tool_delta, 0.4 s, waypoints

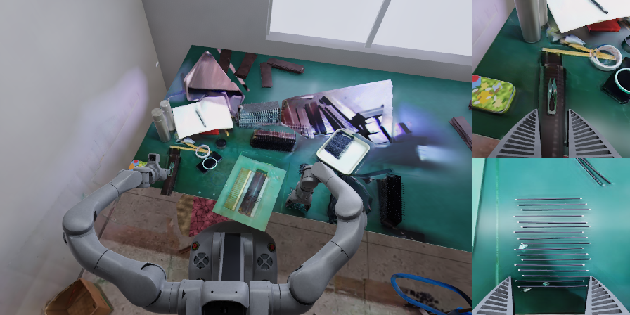R 319 1405 620, 0 100 1, 98 0 -22, 101. L -389 1283 774, 2 82 58, 100 0 -3, 40. Camera 1420, 0 83 56, 100 0 0

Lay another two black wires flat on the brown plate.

R500500500500500500484 L500500500500500500502
